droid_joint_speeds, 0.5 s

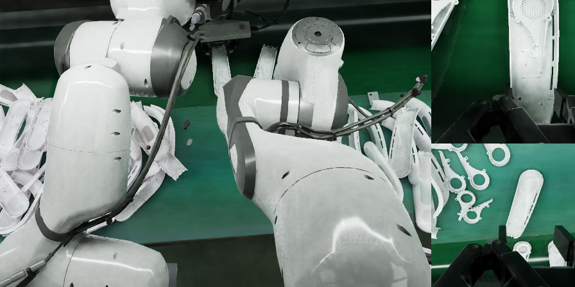R joints -17 -41 43 -165 36 140 -5, 357 -112 213, 23 -1 -97, 2 100 0, 59. L joints -9 53 -8 -77 5 124 -26, 688 38 28, -10 -1 -99, -14 99 0, 48. Camera -96 11 939, 47 3 -88, 2 -100 -2

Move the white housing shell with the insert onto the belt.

[0.00, 0.00, 0.00, 0.00, 0.00, 0.00, 0.00, 0.34, 0.00, 0.00, 0.00, 0.00, 0.00, 0.00, 0.00, 0.91]
